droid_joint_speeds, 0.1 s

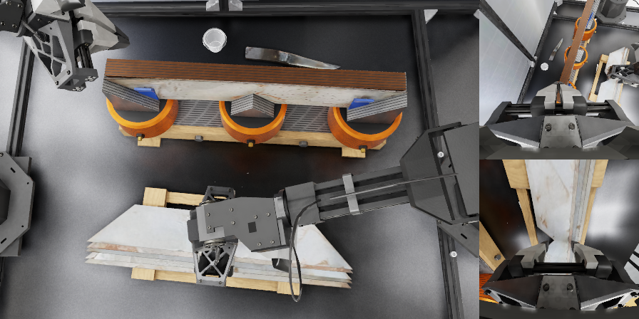R joints 6 36 -11 2 65 -167, -71 23 45, -3 3 -100, -99 10 3, 55. L joints 38 -22 29 -16 44 31, 197 149 265, 24 -62 -75, -96 -27 -8, 0. Camera -129 -23 805, 26 1 -97, -1 -100 -1

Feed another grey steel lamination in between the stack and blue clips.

[0.00, 0.00, 0.03, 0.00, -0.01, 0.00, 0.16, 0.00, 0.00, 0.00, 0.00, 0.00, 0.00, 1.00]
